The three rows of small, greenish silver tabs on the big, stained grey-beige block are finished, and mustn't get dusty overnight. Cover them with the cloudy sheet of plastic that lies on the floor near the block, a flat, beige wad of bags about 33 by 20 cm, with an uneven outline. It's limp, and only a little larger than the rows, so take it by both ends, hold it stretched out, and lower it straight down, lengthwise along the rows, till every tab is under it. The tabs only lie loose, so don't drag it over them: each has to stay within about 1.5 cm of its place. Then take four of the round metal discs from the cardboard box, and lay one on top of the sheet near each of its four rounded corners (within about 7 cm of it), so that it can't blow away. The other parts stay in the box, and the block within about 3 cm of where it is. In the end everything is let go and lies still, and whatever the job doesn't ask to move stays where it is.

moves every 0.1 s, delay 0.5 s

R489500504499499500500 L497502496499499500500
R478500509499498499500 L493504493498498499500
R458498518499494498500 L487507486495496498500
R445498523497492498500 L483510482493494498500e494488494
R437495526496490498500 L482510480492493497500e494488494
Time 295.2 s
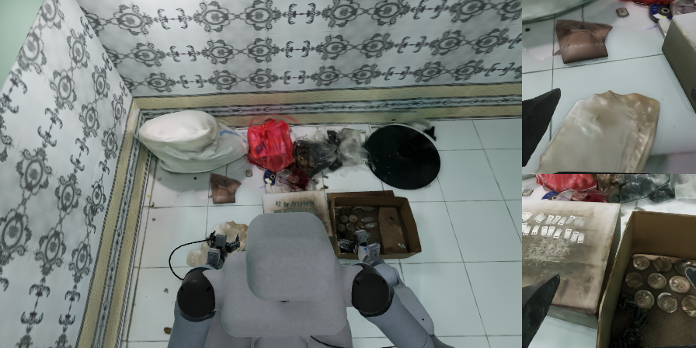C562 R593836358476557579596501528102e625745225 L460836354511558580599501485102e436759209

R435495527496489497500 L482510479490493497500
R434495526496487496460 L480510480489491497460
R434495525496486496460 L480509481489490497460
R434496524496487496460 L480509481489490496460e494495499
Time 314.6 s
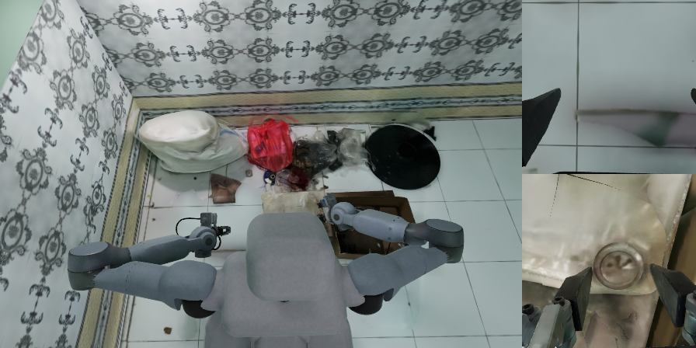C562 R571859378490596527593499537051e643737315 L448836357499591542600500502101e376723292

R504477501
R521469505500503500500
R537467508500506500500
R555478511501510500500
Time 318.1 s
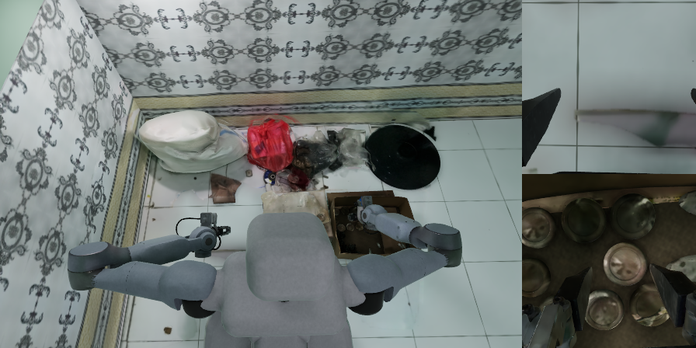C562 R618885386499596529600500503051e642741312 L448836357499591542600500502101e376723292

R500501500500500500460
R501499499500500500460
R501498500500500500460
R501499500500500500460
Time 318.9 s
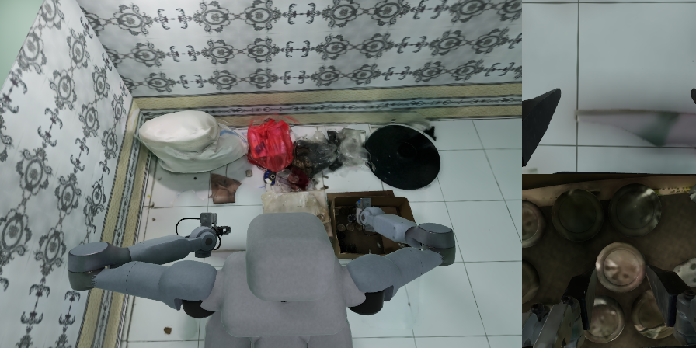C562 R618889386499596529600500503043e641744313 L448836357499591542600500502101e376723292

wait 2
R500489500
R500480500
R500461503
R497447504
R495437507501503501490
R492435506501506501490
R480437510502507501490
R469441512502508501490
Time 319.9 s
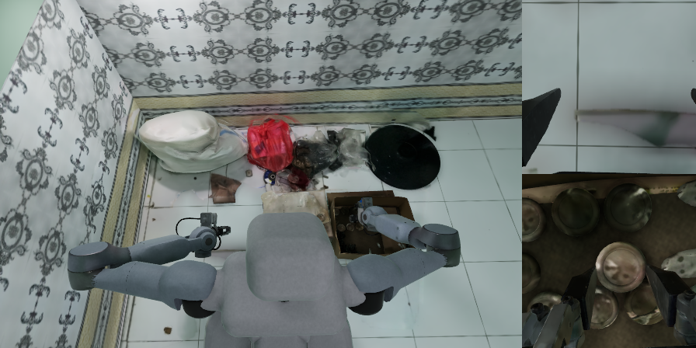C562 R619881384500596528600499504043e644738310 L448836357499591542600500502101e376723292

R450458517502508502490
R441473521502509501490
R433488520501508501490e482531531
R432494521501508502490e476538534
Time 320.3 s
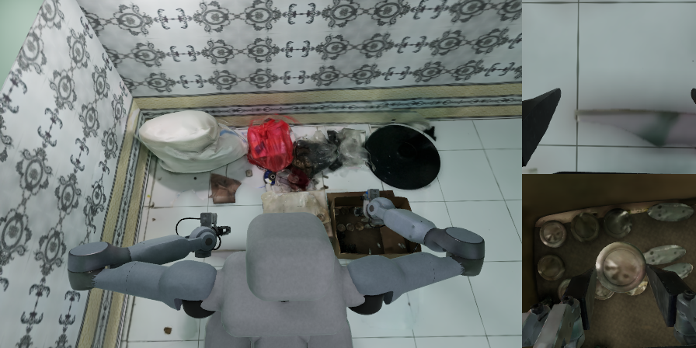C562 R619857385504596528600498495043e649729305 L448836357499591542600500502101e376723292

R433500518500509502490
R435500518500508501490
R442504517500505501490
R448507517500503501490
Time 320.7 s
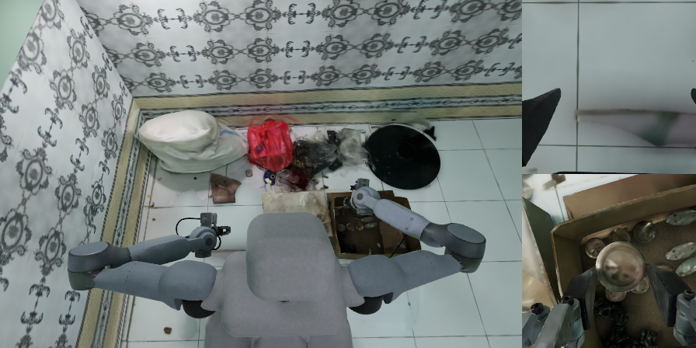C562 R598844392508595529598498481043e646731310 L448836357499591542600500502101e376723292

R466514513
R478518509e479520510
R492519504e487515503
R494519499
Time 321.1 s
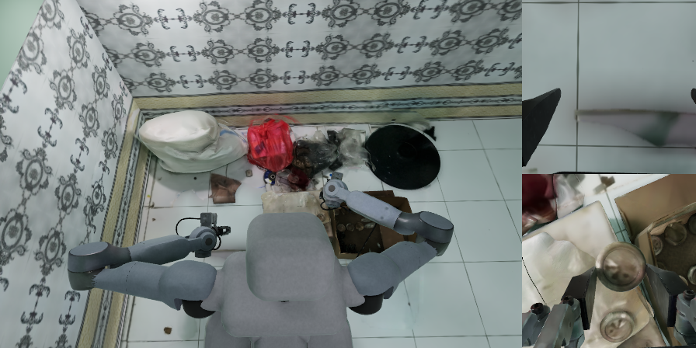C562 R570846399509596527595499470043e633745325 L448836357499591542600500502101e376723292

R498513501
R499511500
R499506500500500500514
R499503499500500500510
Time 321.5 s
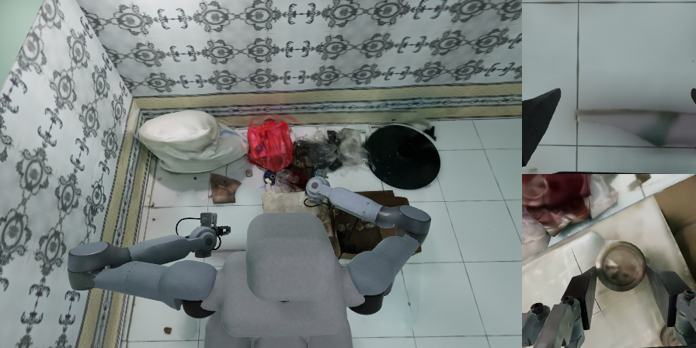C562 R561852402509596527595500469043e626751330 L448836357499591542600500502101e376723292

R499501499500500500507
hold
hold
hold
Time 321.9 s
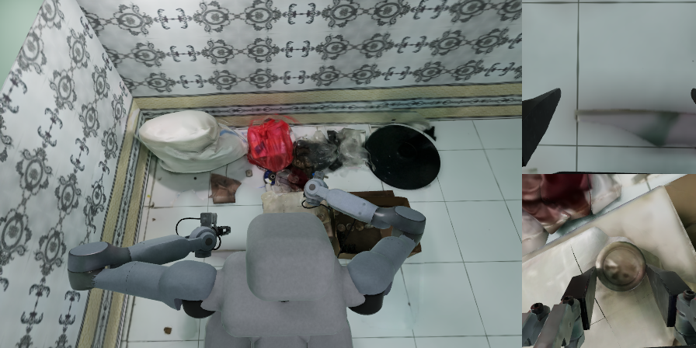C562 R561855402509596527595500469043e624754331 L448836357499591542600500502101e376723292

R501489499
R503477498
R519468492501502500500
R534465485501504500500
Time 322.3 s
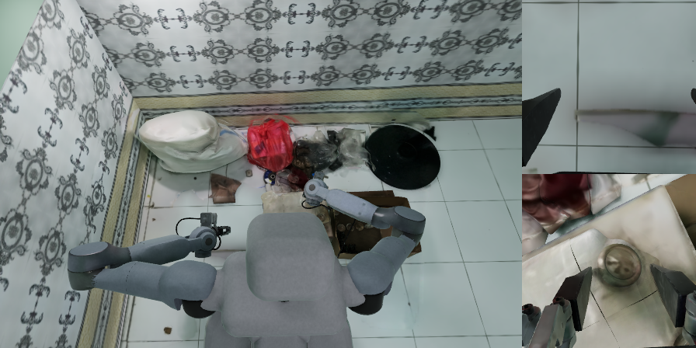C562 R561856402509596528595500469051e625753330 L448836357499591542600500502101e376723292

R548478476500507500500
R551489474501509501500
R555498469500511500500
R555500467499512500500
R554505468500511501500
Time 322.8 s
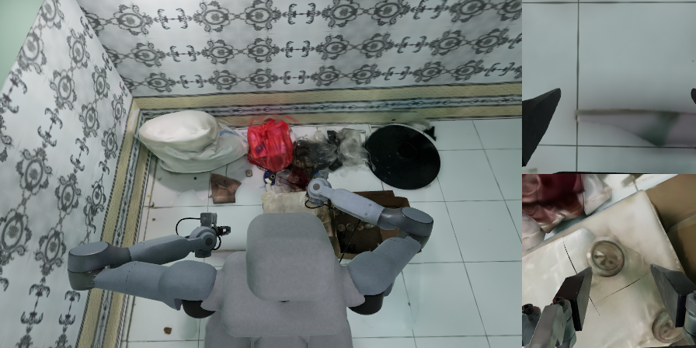C562 R569846397511596527594498466051e631748325 L448836357499591542600500502101e376723292

R555510469500511500500e518482461
R546529472499510500500e509497473
R536545479500509500500
R524555485499506499500
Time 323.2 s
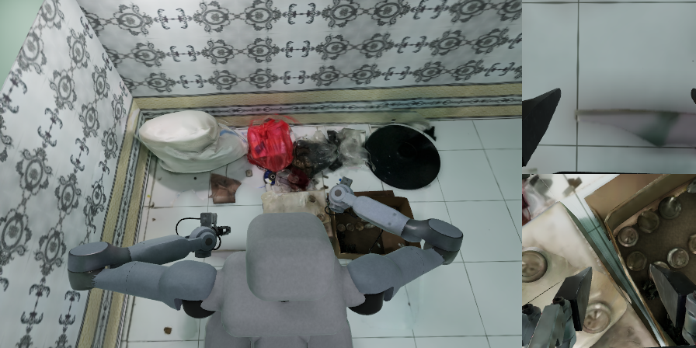C562 R595844385515596525587500450051e644738309 L448836357499591542600500502101e376723292

R512559492498502499500
R503549496
R506537497
R505525499
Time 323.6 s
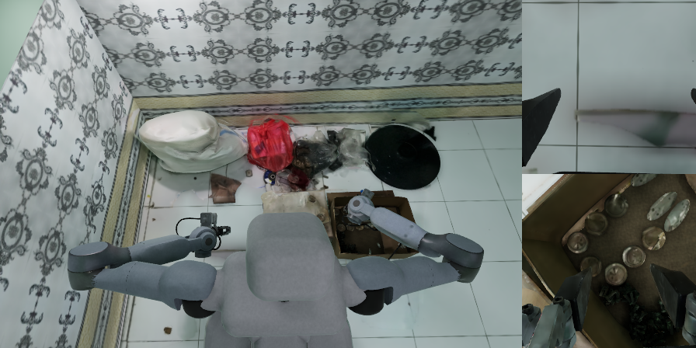C562 R610854377517595524580501440051e648736301 L448836357499591542600500502101e376723292

R502519499e493515498
R502510500e496510497
R501504499
hold
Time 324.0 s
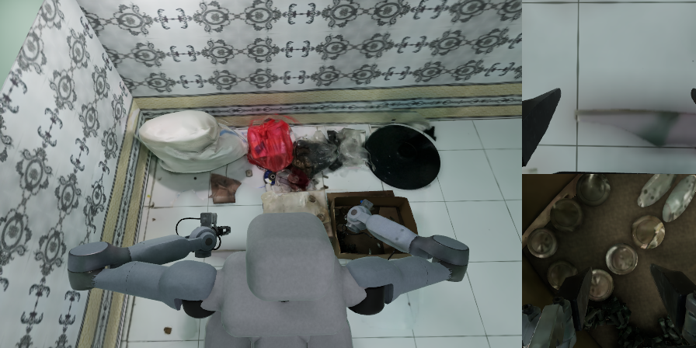C562 R613874375518596523579500439051e644745302 L448836357499591542600500502101e376723292

hold
hold
hold
hold
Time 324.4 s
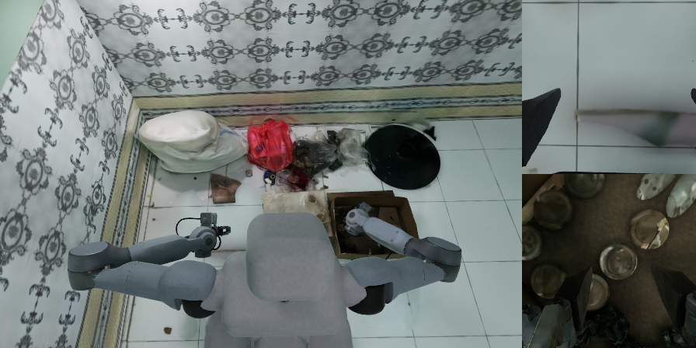C562 R613878374519596522579499439051e642749302 L448836357499591542600500502101e376723292

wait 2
R499507502501503500500
R499515503501505500500
R498519501500504501500
R501518500500503500500
R502514500
R500512500
R501509500
R501508498
